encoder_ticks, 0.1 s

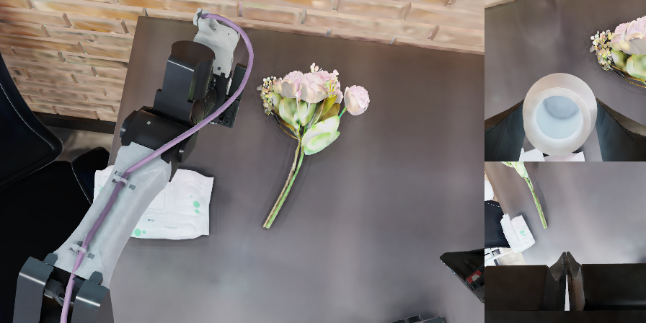R joints -86 66 53 -88 -47 -34, 118 -339 171, 72 18 -67, -54 -46 -71, 0. L joints -33 115 96 -20 0 0, 460 -48 153, 64 -42 -64, -55 -84 0, 64. Camera 49 -11 1056, 30 -6 -95, -20 -98 0
1066,2799,2648,1049,1508,1666,0,1674,3359,3137,1816,2048,2050,64

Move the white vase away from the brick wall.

1066,2799,2648,1049,1508,1666,0,1580,3259,3054,1815,2056,2052,45
